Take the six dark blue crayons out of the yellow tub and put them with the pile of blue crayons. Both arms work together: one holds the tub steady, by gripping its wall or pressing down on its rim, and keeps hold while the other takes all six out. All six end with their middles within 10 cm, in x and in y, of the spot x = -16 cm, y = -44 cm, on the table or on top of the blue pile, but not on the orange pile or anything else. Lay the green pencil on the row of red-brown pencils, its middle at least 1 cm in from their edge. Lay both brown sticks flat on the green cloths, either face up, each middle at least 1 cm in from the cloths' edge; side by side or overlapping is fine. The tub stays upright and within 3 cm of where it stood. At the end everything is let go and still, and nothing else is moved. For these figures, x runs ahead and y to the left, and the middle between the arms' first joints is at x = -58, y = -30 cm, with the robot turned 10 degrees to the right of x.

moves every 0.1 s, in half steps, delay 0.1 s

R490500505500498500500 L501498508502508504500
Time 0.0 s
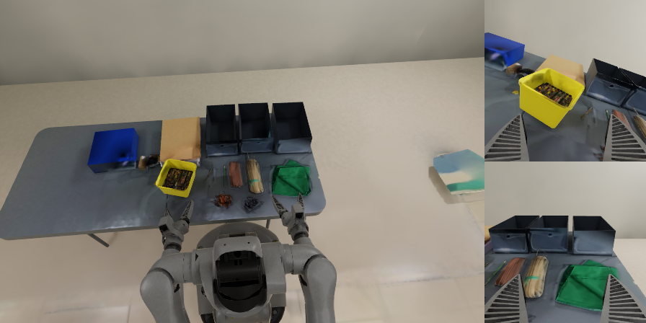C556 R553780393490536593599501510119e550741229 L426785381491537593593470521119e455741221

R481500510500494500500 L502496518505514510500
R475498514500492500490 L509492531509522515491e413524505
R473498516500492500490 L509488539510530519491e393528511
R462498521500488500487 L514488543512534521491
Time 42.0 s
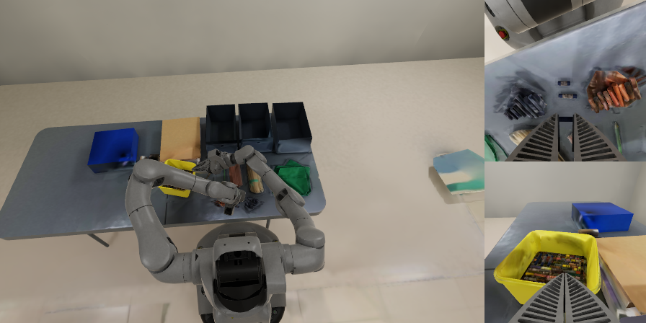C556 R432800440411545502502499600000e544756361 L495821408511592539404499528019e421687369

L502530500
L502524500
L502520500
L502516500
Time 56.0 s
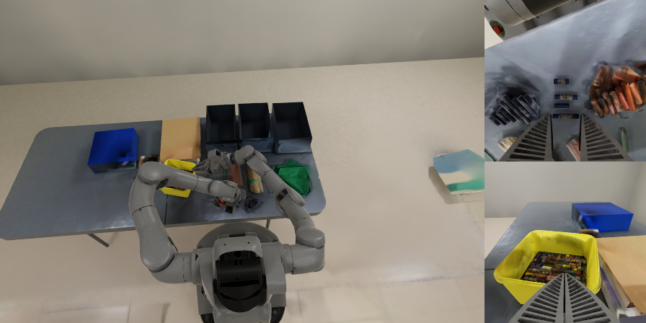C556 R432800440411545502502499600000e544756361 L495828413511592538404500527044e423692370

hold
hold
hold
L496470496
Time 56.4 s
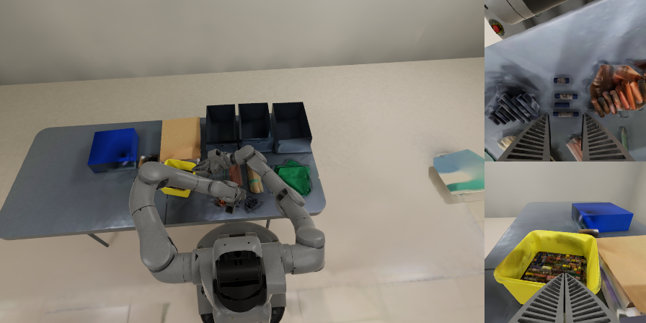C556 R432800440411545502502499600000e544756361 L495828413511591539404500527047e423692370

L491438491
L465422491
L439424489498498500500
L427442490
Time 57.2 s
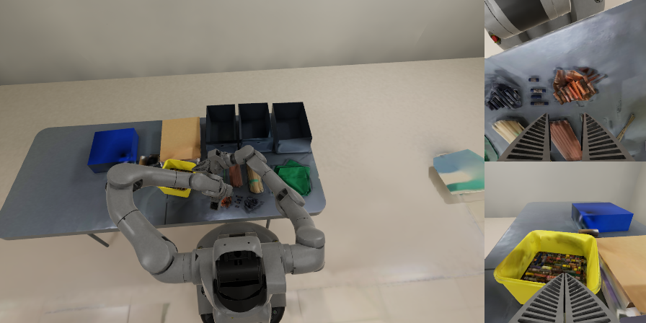C556 R432800440411545502502499600000e544756361 L477809408509593536403499526047e403680358

L438470495
L438470497498498500500
L434470496496498500500
L436470499496498500500
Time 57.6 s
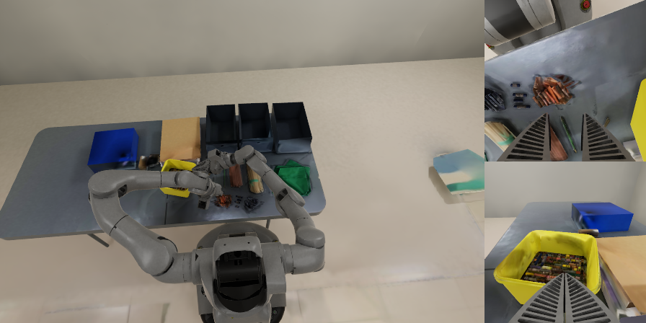C556 R432800440411545502502499600000e544756361 L464805406508594534403500525047e393676349

L436472503496496500500
L431474506496496502500e460502450
L433476504494496501500e466506455
L429484504492496501500
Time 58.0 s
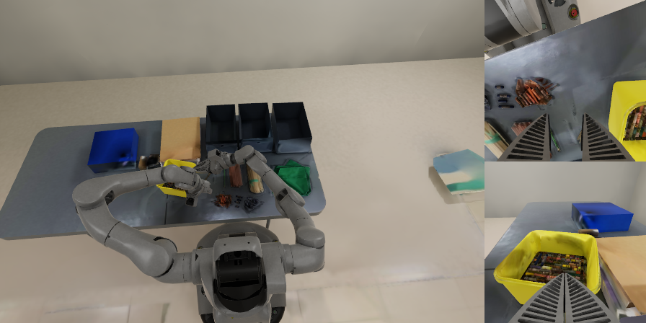C556 R432800440411545502502499600000e544756361 L452800406507595532403499524047e386675340

L431484508492498499500
L435482511492498499500
L430486516490496503500
L428488520490496503500
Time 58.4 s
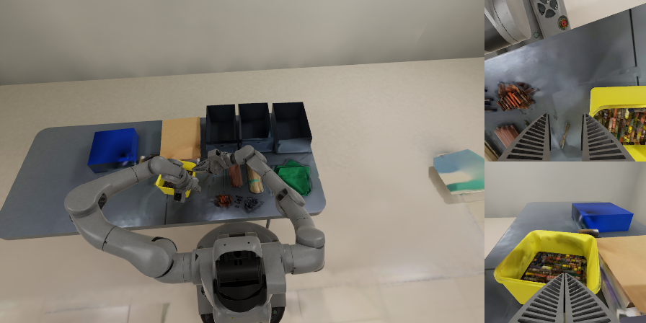C556 R432800440411545502502499600000e544756361 L436797407506597525403500523047e382675335

L436490519490498501500
L436492523488498503500
L434494526488498503500
L438496525488500503500e520504530
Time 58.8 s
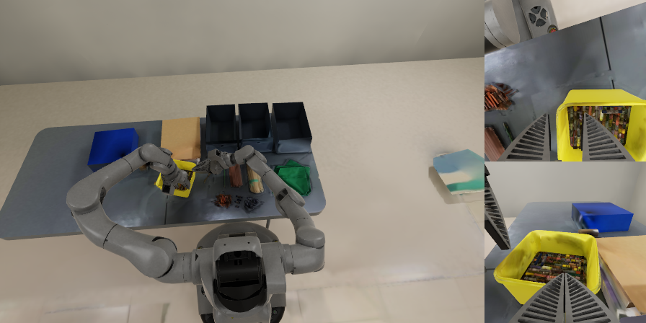C556 R432800440411545502502499600000e544756361 L423796411504599517402500521047e385673337

L436500523486498503500
L432506518484498503500
L436502521486498503500
L446522518486498503500
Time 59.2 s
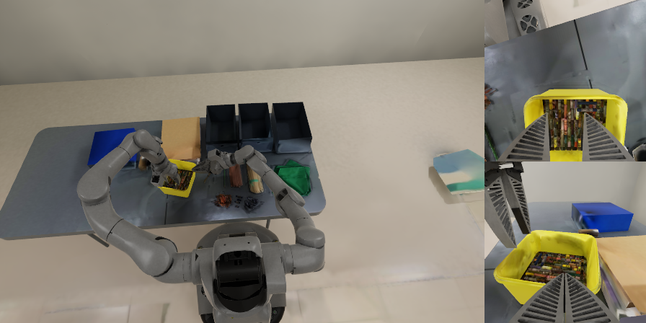C556 R432800440411545502502499600000e544756361 L409795417502600508402500520047e390674345

L452538516488498503500e546514552
L461542509490498503500e546512546
L483532513
L499534508
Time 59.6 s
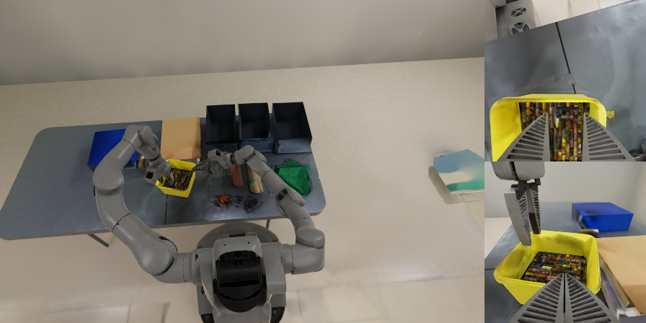C556 R432800440411545502502499600000e544756361 L400802420500600501402499519047e398676353

L500532502
L500526502e519500514
L500522502e523494514
L511502515
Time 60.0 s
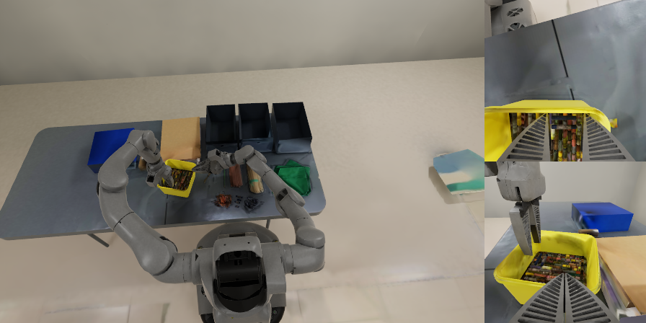C556 R432800440411545502502499600000e544756361 L399809419499600499402499518047e400679356

L509502511
L504508504
L504510502
L502512502e517496511
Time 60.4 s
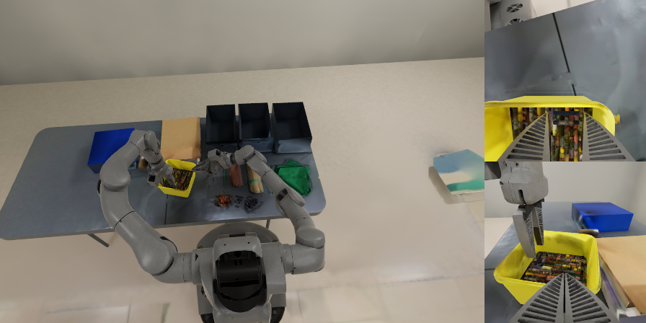C556 R432800440411545502502499600000e544756361 L400810420499600501402499519047e402678357

L500510502e521494512
L509494515
L507492509
L506496504
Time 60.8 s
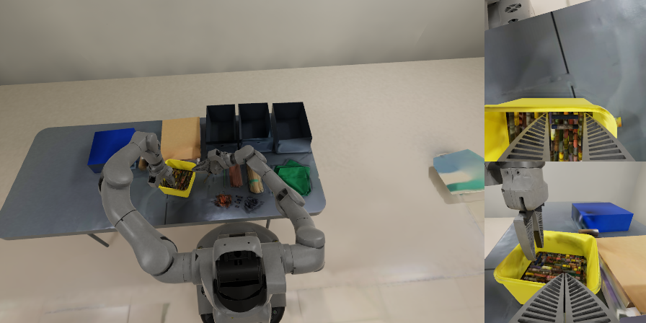C556 R432800440411545502502499600000e544756361 L399812420499600500402499519047e404678358

L504496502
L504498502
L504498502
hold
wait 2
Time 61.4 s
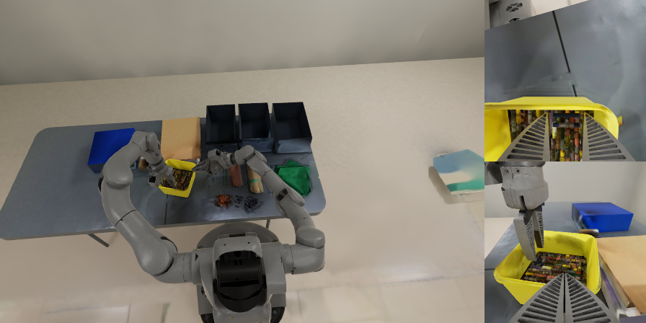C556 R432800440411545502502499600000e544756361 L400812420499600500402499519047e404678358

L500508502
L502516502
L502520498
L500518498
L498516498
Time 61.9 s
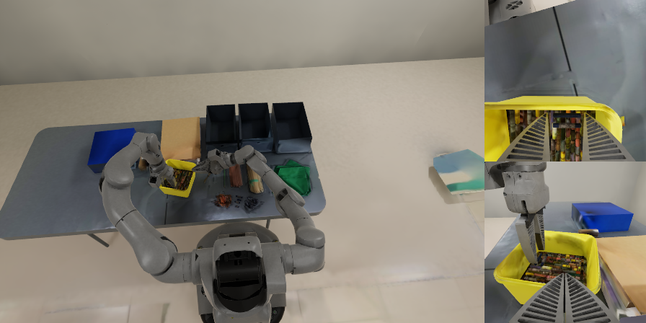C556 R432800440411545502502499600000e544756361 L400814421500600501402500518047e404679359

L498514498e515502509
L498514498e515500509
L505504508
L504508502
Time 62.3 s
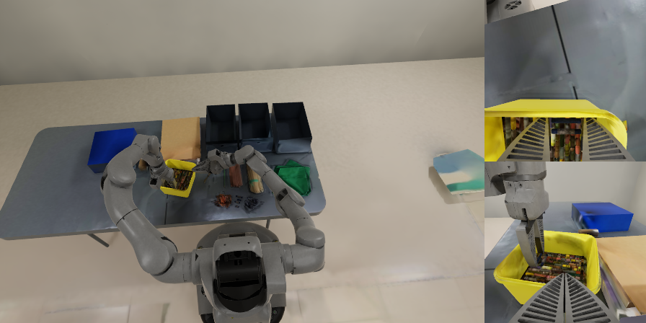C556 R432800440411545502502499600000e544756361 L400817421500600501402500518047e406679360

L500506498
L498506498
L498504498
L498504498
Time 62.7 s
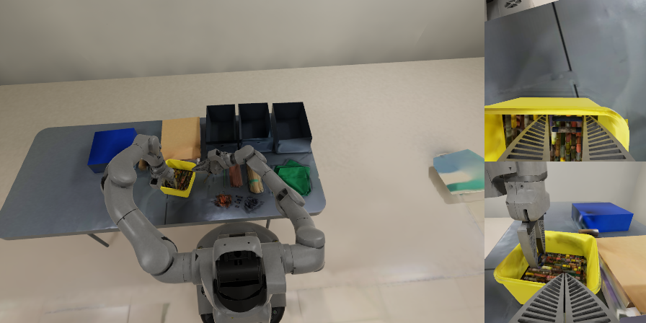C556 R432800440411545502502499600000e544756361 L400817421500600501402500518047e406680360

L498504498
L498504498
L498502498
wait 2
L498500498500502500487
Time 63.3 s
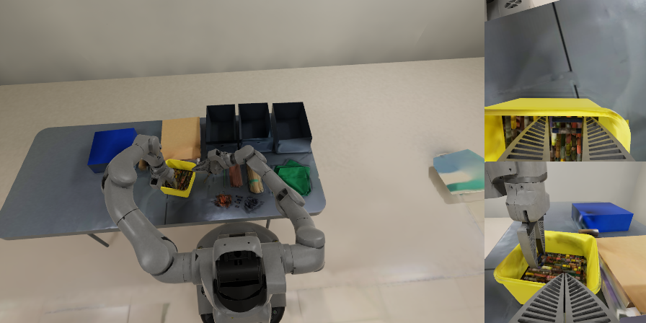C556 R432800440411545502502499600000e544756361 L400818421500600501402500518047e406680360

L498500498498502500487
L500498500498500498493
L498498498500500500493
L500486498500502500493
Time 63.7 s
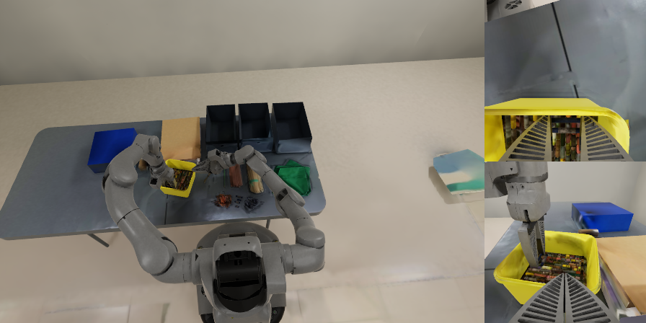C556 R432800440411545502502499600000e544756361 L400818421500600500402500519042e406680360

L504472500
L500444502
L500424502
L499410506e515446485
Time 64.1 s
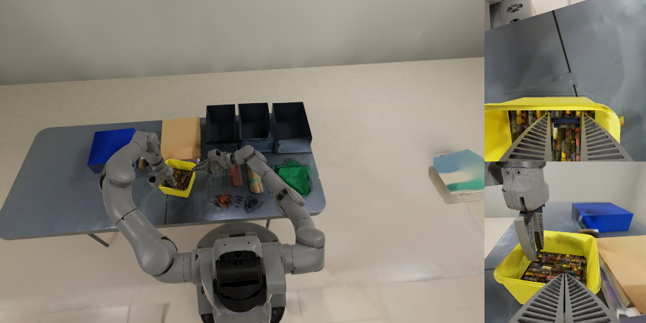C556 R432800440411545502502499600000e544756361 L400811420500600500402500520042e406676359

L499404506e521442486
L507436511
L505474508
L502494500
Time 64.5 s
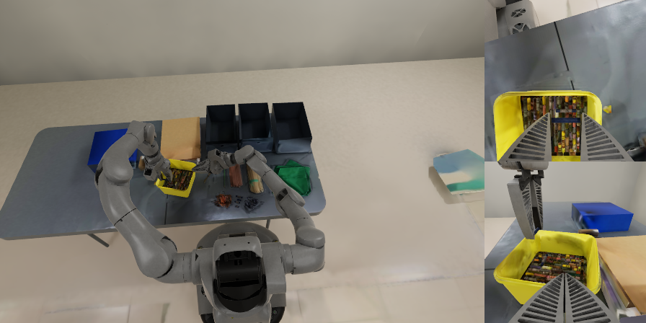C556 R432800440411545502502499600000e544756361 L400797421500600500402500520042e408668356

L502496500
hold
hold
hold
hold
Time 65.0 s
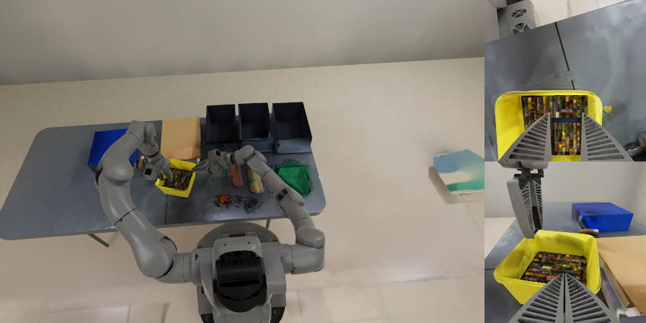C556 R432800440411545502502499600000e544756361 L400797421500600500402500520042e408667356

hold
L527498490506500499490
L556498481512500499490
L564496479514502497504
L564494481514502495500
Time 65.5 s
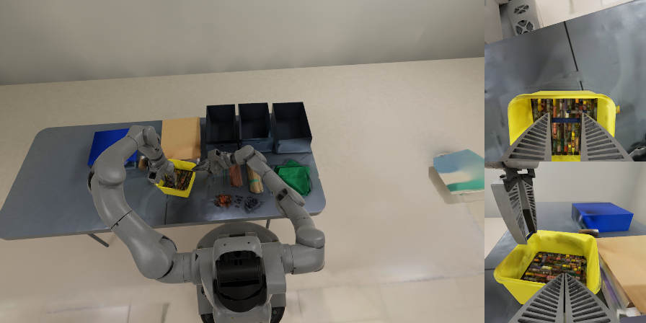C556 R432800440411545502502499600000e544756361 L407797418500600505402499520042e404664351

L570496480514502495500
L568496482514502495490
L568496482514502495504
L570496482514502495500
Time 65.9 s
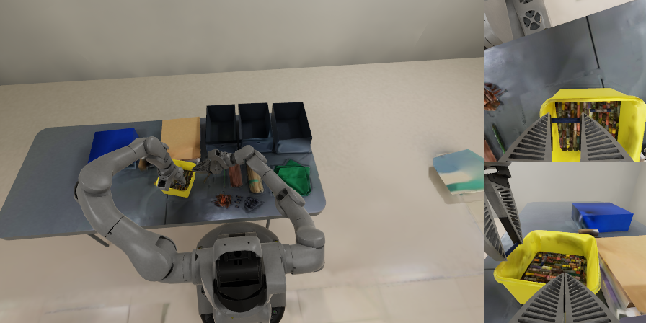C556 R432800440411545502502499600000e544756361 L420797414503599514402500522041e398660343

L570496482514502495500
L570500484512500497500
L573504486512500497490
L571506488510502497490
